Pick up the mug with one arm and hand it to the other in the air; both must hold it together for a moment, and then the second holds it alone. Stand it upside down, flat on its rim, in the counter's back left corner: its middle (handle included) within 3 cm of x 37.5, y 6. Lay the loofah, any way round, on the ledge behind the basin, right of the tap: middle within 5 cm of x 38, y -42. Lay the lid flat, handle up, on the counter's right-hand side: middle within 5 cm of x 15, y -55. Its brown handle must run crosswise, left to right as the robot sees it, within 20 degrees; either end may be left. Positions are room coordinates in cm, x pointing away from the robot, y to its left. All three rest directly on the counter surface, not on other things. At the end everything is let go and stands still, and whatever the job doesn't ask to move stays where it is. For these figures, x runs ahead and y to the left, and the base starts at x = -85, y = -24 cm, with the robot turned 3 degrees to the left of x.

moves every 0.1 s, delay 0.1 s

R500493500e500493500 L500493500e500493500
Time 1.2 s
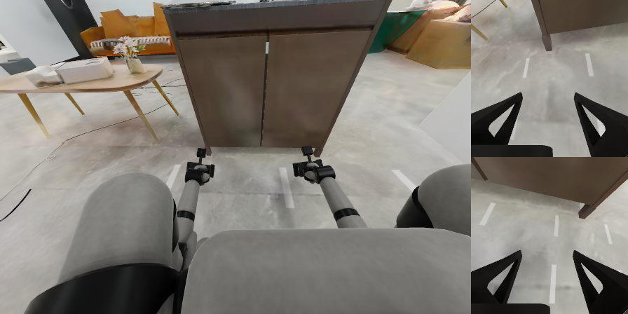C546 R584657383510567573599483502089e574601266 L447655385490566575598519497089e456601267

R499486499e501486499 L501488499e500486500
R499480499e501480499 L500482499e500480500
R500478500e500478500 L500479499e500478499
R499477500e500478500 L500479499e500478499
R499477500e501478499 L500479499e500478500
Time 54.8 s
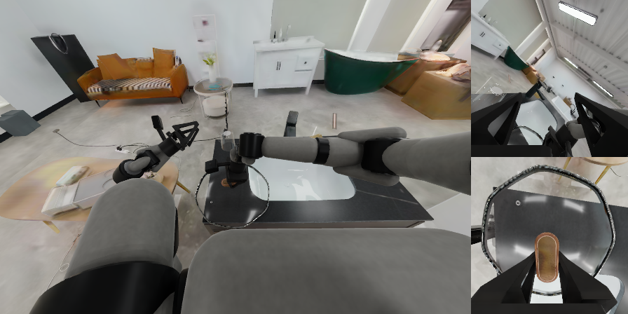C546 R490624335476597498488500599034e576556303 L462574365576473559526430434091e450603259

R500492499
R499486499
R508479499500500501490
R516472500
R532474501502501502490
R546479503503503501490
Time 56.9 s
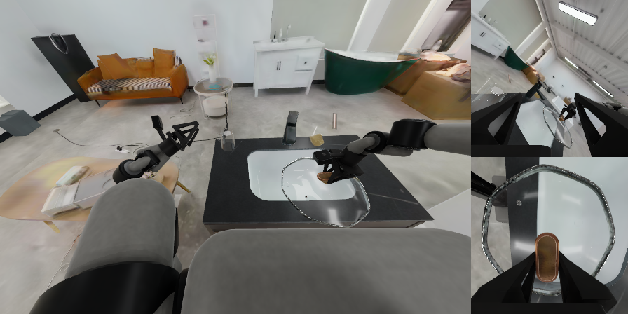C546 R580615332474597498495501600034e618520260 L462574365576473559526430434091e450603259

R559493521502502500490
R559493522502503500490
R558494522501503500490
R556495525
R553495527502502500490
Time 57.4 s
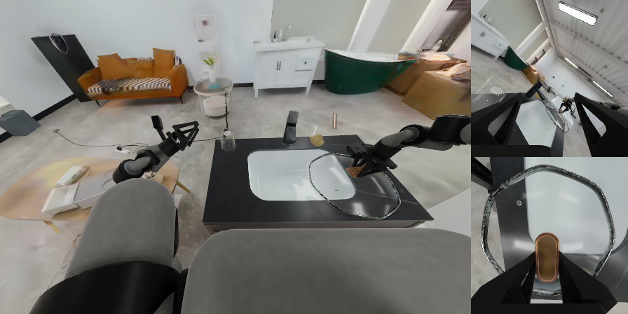C546 R611616339475597498498502600034e618523261 L462574365576473559526430434091e450603259

R548497527503502500490
R547498526
R534505520
R522510515
R507513509
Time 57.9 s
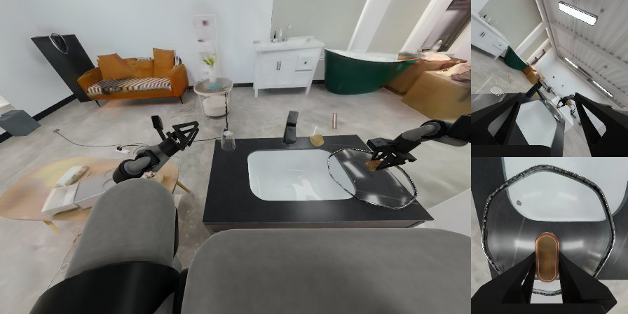C546 R633620348476597499501501600034e617535271 L462574365576473559526430434091e450603259

R499511509
R498503508
R502503504
R502501502
hold
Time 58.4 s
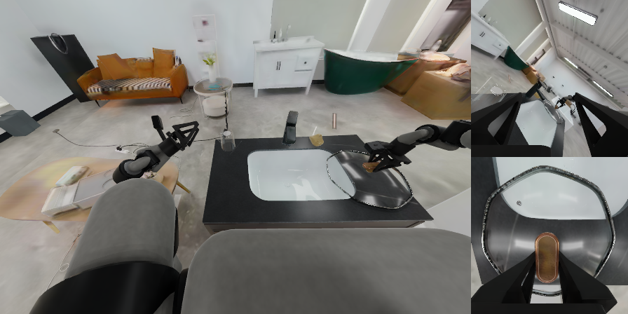C546 R634624350475597500499500600034e616541274 L462574365576473559526430434091e450603259

hold
hold
hold
hold
hold
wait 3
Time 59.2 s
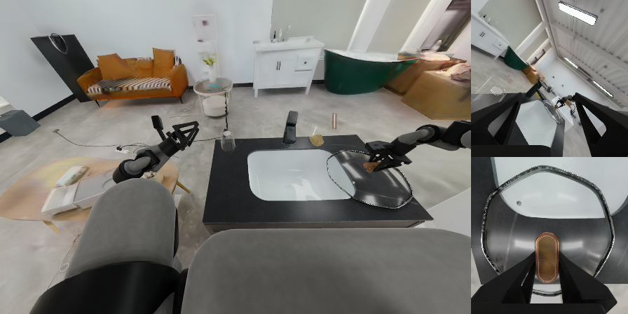C546 R634624350475597501500499600034e616541274 L462574365576473559526430434091e450603259

hold
R499501500499501500533
R499501500499501500533
R498500499499500501529
R501497499499500500509
R502496499
R501496500
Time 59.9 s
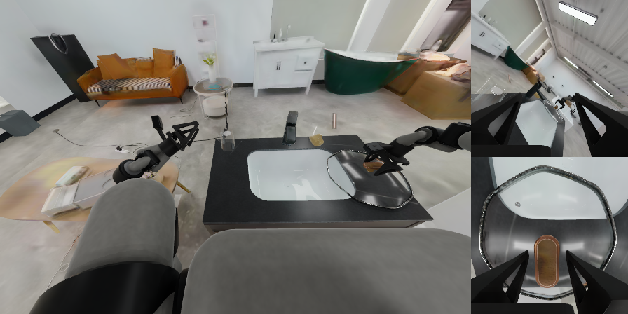C546 R634626350474597501501499600065e616541274 L462574365576473559526430434091e450603259

R500497500
R501490501
R503483501
R505467502
R508456500
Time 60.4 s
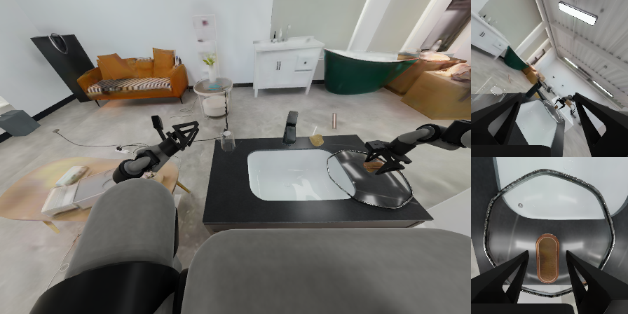C546 R634622350474597500501500600065e616539273 L462574365576473559526430434091e450603259

R508449494
R507451485
R506463483
R506473486
R502488491
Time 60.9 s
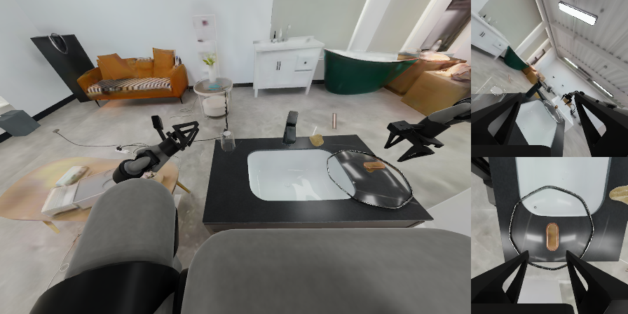C546 R638600346475597502501498600065e618527266 L462574365576473559526430434091e450603259

R499498495
R497502498
R497502498
R497502498
R497502498
R497501499
hold
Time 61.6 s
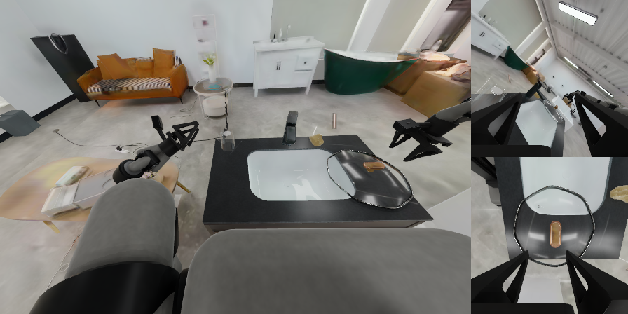C546 R638599345475597501501499600065e618524265 L462574365576473559526430434091e450603259

hold
hold
hold
hold
hold
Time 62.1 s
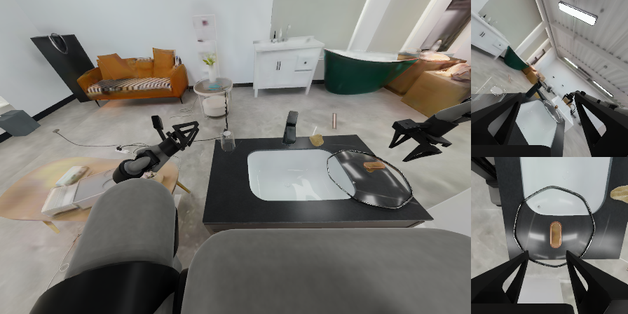C546 R638599345475597501501499600065e618524265 L462574365576473559526430434091e450603259

hold
hold
hold
hold
hold
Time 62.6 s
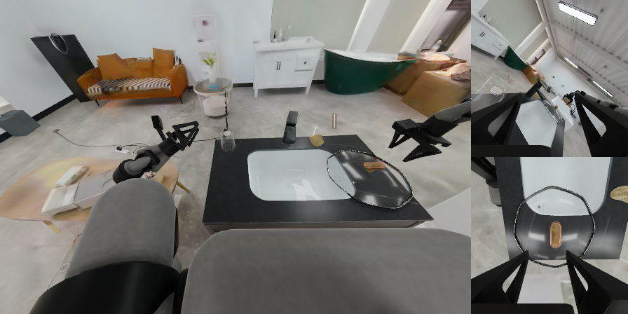C546 R638599345475597501501499600065e618524265 L462574365576473559526430434091e450603259

hold
hold
hold
hold
hold
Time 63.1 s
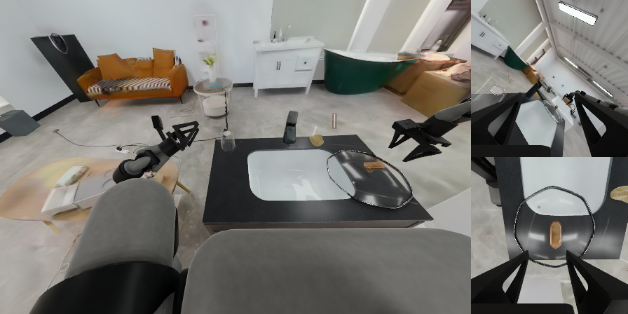C546 R638599345475597501501499600065e618524265 L462574365576473559526430434091e450603259

done
